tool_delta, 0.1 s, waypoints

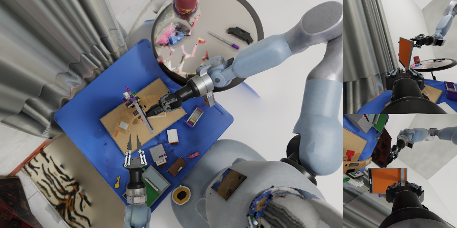R -78 919 141, -87 -3 -50, 31 -81 -49, 18. L -142 1045 73, -6 -9 99, 96 26 8, 24. Camera 1304, 0 99 15, 100 0 0

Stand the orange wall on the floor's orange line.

R492511508490479512482 L524515510523505501501
